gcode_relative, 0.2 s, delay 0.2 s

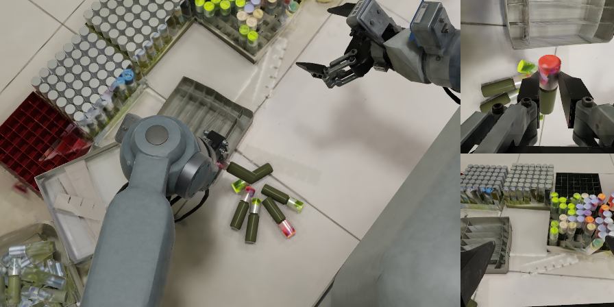R 293 -220 232, 80 10 -59, 14 -99 1, 101. L 301 0 109, -5 -31 -95, 14 -94 30, 17. Camera 131 192 1108, 16 -21 -96, -79 -62 0

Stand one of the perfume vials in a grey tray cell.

T2 G91 G1 X23.3 Y-13.9 Z4.0 A-1.4 B-7.3 C-3.0 S0.0
